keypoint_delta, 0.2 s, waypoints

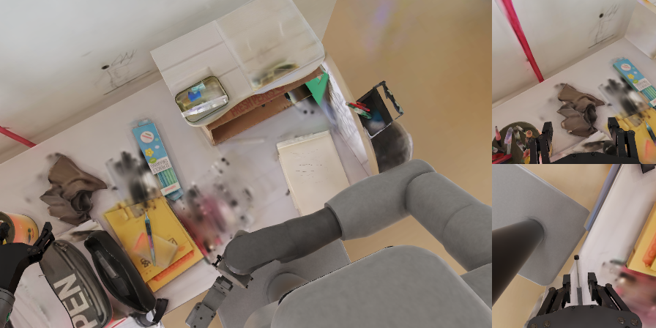R -36 1016 -53, -12 98 -15, -84 -2 54, 23. L -410 838 39, -2 59 81, 100 1 1, 72. Camera 1058, 0 98 19, 100 0 0

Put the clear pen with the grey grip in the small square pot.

R495502496509499499500500502
